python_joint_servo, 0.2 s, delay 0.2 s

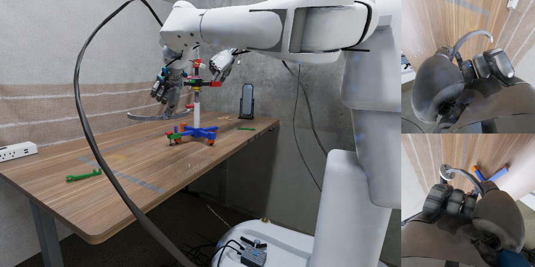R joints 62 -65 -121 -119 -33 27 12, 512 -88 268, 47 -12 -87, -36 -93 -6, 7, tips -44 -153 229, -42 -165 228, -20 -142 134, 1 -143 131, 21 -149 123. L joints 73 75 -22 -107 46 -49 -21, 471 354 180, 32 35 -88, 77 -64 3, 6, tips -60 157 215, -60 171 216, -32 149 122, -11 151 120, 9 157 112. Camera -16 916 329, 50 -82 -27, -85 -52 0
right.servo_j([1.086, -1.137, -2.112, -2.074, -0.583, 0.464, 0.216])
right.gripper.move(0.007)
right.move_thumb(-0.044, -0.153, 0.229)
right.move_index(-0.042, -0.165, 0.228)
right.move_middle(-0.020, -0.142, 0.134)
right.move_ring(0.001, -0.143, 0.131)
right.move_little(0.021, -0.149, 0.123)
left.servo_j([1.267, 1.308, -0.388, -1.874, 0.808, -0.848, -0.365])
left.gripper.move(0.006)
left.move_thumb(-0.060, 0.157, 0.215)
left.move_index(-0.060, 0.171, 0.216)
left.move_middle(-0.032, 0.149, 0.122)
left.move_ring(-0.011, 0.151, 0.120)
left.move_little(0.009, 0.157, 0.112)

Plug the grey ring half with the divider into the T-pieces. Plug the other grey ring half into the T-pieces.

right.servo_j([1.011, -0.958, -2.027, -1.658, -0.859, 0.820, -0.243])
right.gripper.move(0.000)
left.servo_j([0.637, 1.392, 0.158, -1.885, 0.721, -0.982, -0.303])
left.gripper.move(0.000)
